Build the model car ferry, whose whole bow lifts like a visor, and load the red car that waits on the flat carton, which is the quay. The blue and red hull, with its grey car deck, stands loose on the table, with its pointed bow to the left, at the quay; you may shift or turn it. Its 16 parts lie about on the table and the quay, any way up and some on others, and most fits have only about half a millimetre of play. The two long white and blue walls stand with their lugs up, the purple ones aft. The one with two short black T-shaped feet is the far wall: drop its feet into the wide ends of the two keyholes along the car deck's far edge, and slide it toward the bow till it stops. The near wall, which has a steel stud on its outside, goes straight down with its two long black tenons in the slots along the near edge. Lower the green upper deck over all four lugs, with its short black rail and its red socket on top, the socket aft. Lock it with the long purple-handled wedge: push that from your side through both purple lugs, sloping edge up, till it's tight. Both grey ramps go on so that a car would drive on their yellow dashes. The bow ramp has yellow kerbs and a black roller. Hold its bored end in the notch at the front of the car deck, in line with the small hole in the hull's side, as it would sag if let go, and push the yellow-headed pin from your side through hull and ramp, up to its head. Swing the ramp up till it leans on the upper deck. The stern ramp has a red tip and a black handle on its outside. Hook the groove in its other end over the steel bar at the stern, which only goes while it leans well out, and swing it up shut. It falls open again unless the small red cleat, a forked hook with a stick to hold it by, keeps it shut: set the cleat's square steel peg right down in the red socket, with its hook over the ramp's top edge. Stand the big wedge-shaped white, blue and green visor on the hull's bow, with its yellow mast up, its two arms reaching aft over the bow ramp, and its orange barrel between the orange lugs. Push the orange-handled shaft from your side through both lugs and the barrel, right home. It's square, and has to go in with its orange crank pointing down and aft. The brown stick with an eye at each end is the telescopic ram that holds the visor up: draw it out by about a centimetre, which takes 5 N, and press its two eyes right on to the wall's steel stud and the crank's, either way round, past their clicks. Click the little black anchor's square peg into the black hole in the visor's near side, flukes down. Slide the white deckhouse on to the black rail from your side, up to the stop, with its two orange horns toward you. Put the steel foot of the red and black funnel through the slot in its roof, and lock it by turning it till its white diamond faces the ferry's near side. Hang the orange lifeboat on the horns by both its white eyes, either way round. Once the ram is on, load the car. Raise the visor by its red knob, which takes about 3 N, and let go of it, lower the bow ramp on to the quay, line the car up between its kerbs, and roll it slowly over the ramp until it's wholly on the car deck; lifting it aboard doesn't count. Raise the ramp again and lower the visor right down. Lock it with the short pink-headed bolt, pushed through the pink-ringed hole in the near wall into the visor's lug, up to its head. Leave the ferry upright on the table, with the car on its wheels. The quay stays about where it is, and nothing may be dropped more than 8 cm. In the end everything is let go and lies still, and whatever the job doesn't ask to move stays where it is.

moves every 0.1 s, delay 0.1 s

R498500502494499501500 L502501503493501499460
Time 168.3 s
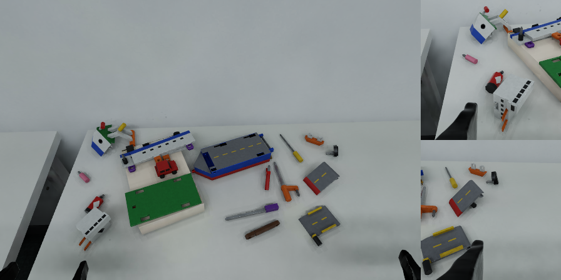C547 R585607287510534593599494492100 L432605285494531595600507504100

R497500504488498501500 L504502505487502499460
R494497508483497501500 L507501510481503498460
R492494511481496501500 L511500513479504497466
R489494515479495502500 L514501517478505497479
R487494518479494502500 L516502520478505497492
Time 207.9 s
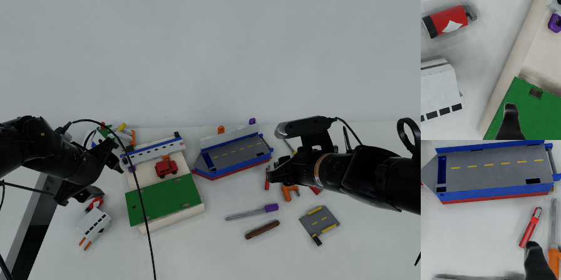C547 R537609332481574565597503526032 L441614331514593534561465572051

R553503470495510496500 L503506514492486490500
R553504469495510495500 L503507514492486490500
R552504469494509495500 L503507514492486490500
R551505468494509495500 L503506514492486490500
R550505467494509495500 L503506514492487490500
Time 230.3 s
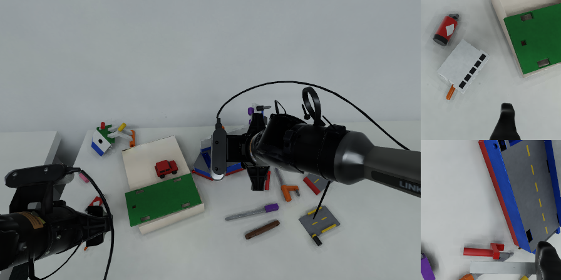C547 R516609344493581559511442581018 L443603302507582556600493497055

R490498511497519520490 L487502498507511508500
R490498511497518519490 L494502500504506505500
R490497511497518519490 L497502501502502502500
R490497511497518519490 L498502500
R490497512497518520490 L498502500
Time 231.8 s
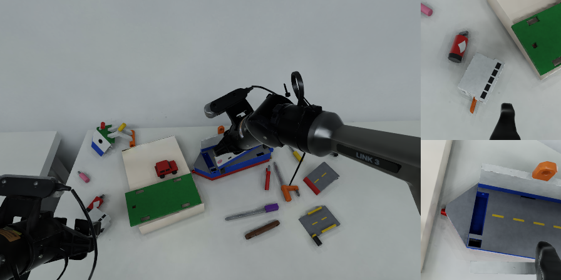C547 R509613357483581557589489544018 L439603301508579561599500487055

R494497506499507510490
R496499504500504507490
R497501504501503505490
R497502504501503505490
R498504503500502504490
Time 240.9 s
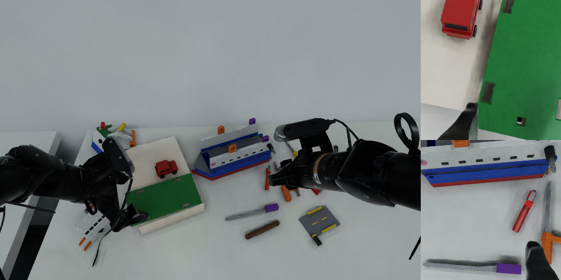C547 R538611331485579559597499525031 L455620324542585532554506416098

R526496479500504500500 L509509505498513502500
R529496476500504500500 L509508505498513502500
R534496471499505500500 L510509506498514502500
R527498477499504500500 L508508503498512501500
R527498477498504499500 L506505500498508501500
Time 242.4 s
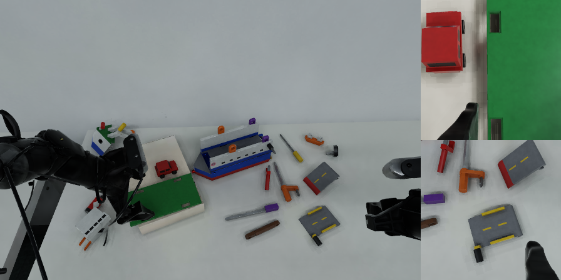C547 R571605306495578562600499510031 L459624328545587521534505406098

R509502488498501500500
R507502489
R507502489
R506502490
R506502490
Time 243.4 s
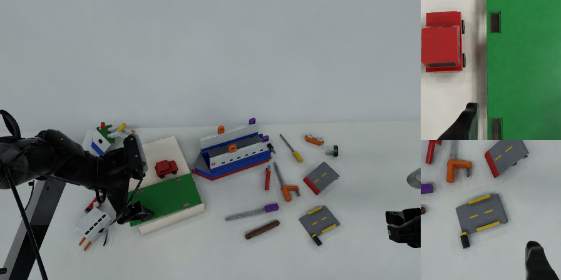C547 R575604302496579562600499508031 L459625328545587521534505406098

R500503496
R500503497
R499502498
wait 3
L505507502
L509512503500500499500
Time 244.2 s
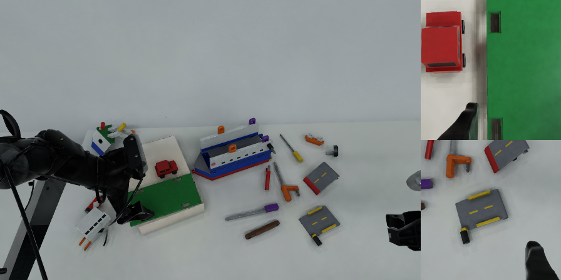C547 R576605301496579561600499508031 L459625328545587520534504406098

L509513504
L507513505
L506512504
L505512504
L504509502
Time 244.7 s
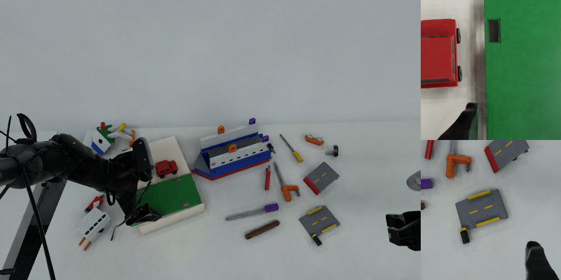C547 R576605301496579561600499508031 L463629329546587520533504406098

L503508502
L503508502
L503510503
L503510503
L502508502
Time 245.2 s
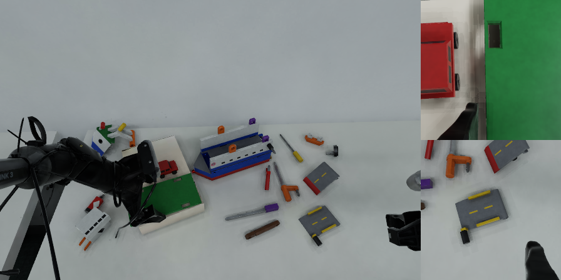C547 R576605301496579561600499508031 L464632330546587520533504406098

L501505501
L500503501
L499503500
L499503500
L499503500
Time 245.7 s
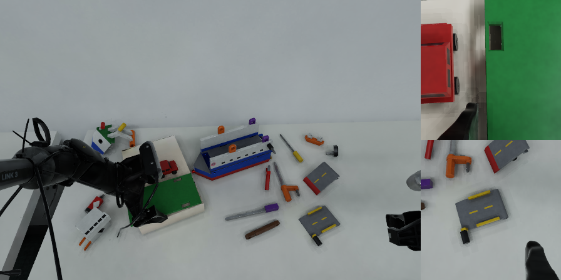C547 R576605301496579561600499508031 L465632330546586520533504406098

L499502501
hold
hold
hold
hold
L500500500500500499460
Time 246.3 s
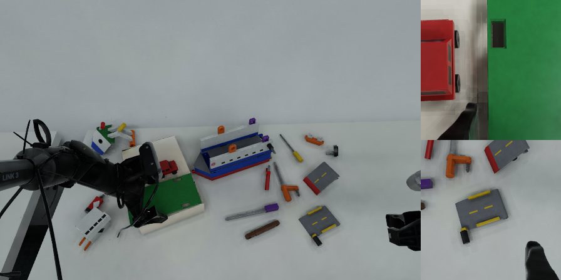C547 R576605301496579561600499508031 L464633330546586521534504406098

L500500500500500499460
L500500500500500500460
L500500499500500500460
L500500500500499500460
hold
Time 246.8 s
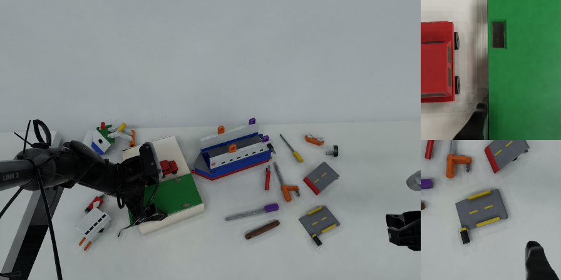C547 R575605301496579561600499508031 L465633330546586521534504406086

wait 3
R494495502499504507500 L499488500
R487490504499508513500 L499476500500499499490
R483485506498511518500 L507465498496496495490
R481483507498513521500 L516456497494495491490
R481483506497513522500 L523453496491492487490
R480483506496513522500 L525454494489491485490
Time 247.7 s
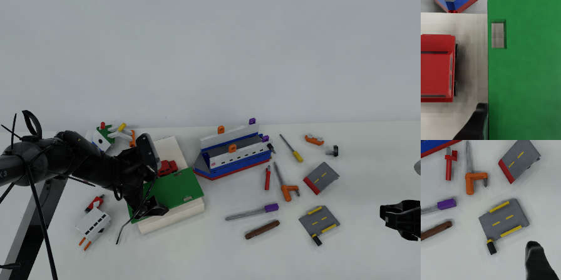C547 R570599302487578562598520495031 L467623329551584519541495409086

R480484506495513521500 L528454493488490483490
R481485507494513521500 L531453493488490482490
R481485507494513521500 L532452493488489482490
R481485507493512521500 L532451494489489482490
R480484506493512521500 L531451493488489482490
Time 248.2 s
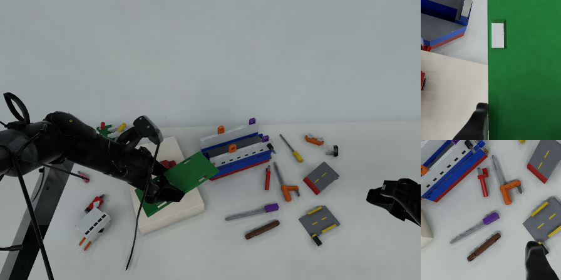C547 R563594304476576560587544478031 L476611327564576514551472419086

R480485506492511521500 L531450493488489481490
R481485506491511521500 L531450493488490481490
R481485507491511521500 L531450493489490481490
R481484507490511521500 L531449492489490481490
R482484507490511521500 L531449492489490481490
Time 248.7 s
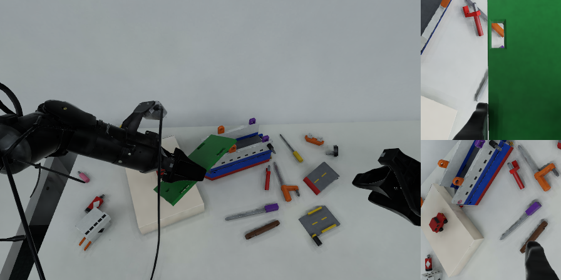C547 R554587306463573557564565459031 L488594325579560515554444437086

R482484507489511521500 L530449492489490481490
R482484507489511521500 L530449491488490481490
R482484507488511521500 L530449491488489482490
R482484508488510521500 L529450492489489482490
R482483507488509521500 L528451493489488482490
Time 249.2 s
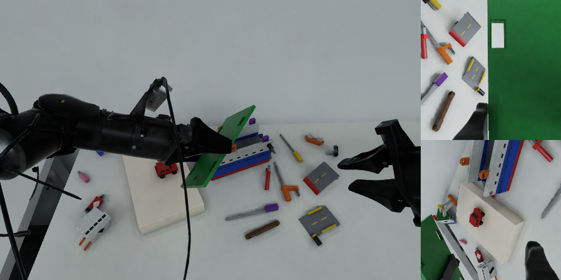C547 R546581309450569552538571441031 L500578322588544519547422459086

R482484507487509520500 L527451494489488481490
R482484507486508520500 L525454494490489483490
R481484507486508520500 L523456494491490484490
R480483506485507520500 L515468495495494489490
R480483506485507520500 L508478497498497493490
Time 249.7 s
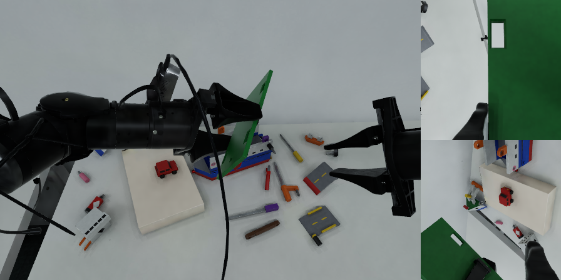C547 R539575311440564548514567428031 L509566320592530526537410477086

R480483506484506520500 L503485498501499496490
R480483506484505520500 L501487498502500498490
R480483506484505520500 L501488497
R480483506484504520500 L501488497502500498490
R480482506483504519500 L501489497
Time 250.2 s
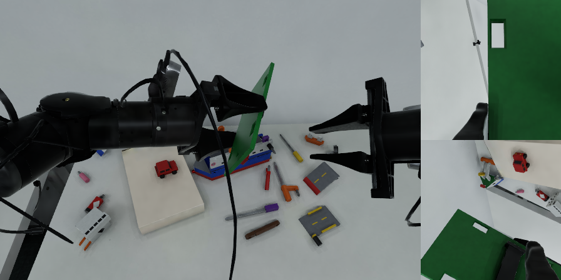C547 R532569313428555542491552415031 L510564320592528528534408480086

R481483506483503518500 L501492498
R486487504487502513500 L501494500
R487489503488501512500 L500497501
R488490502489500511500
R488490502490500511500
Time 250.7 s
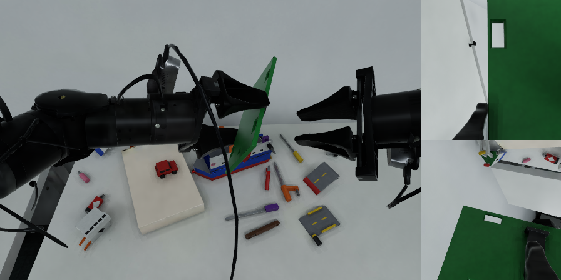C547 R526563316420547537477533408031 L510562320592526528533408478086

R489491502491500509500
R490492502492500508500
R491492502492499507500
R491492502492499507500
R491492502492499508500
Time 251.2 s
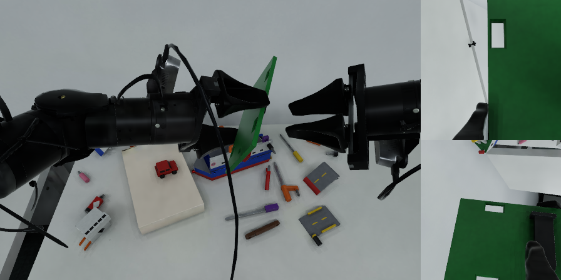C547 R523561316416542533473521406031 L510561320592526528533408478086

R493494501494499506500
R495496501496499504500
R496497500498499503500
R497498500
R498498500
